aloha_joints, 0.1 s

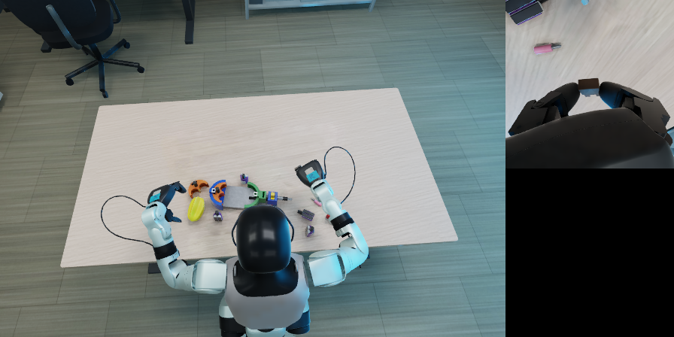R joints -31 -46 17 -4 -65 -1 16, 351 -179 139, 29 -17 -94, 77 63 12, 21, tips -11 68 125, -10 96 123, -47 42 56. L joints -19 41 33 -12 34 6 -61, 261 270 174, -4 -49 -87, 100 -8 0, 90, tips 18 27 125, 20 132 131, 46 40 54. Camera -112 27 1105, 47 -1 -88, -5 -100 -2
[-0.330, 0.708, 0.584, -0.204, 0.592, 0.110, -1.066, 0.95, 0.018, 0.027, 0.125, 0.020, 0.132, 0.131, 0.046, 0.040, 0.054, -0.546, -0.803, 0.292, -0.065, -1.133, -0.016, 0.274, 0.22, -0.011, 0.068, 0.125, -0.010, 0.096, 0.123, -0.047, 0.042, 0.056]

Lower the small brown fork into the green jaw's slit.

[-0.330, 0.708, 0.584, -0.204, 0.592, 0.110, -1.066, 1.00, 0.018, 0.027, 0.125, 0.020, 0.132, 0.131, 0.046, 0.040, 0.054, -0.570, -0.705, 0.248, -0.120, -1.073, 0.112, 0.397, 0.00, -0.011, 0.068, 0.125, -0.010, 0.096, 0.123, -0.047, 0.042, 0.055]
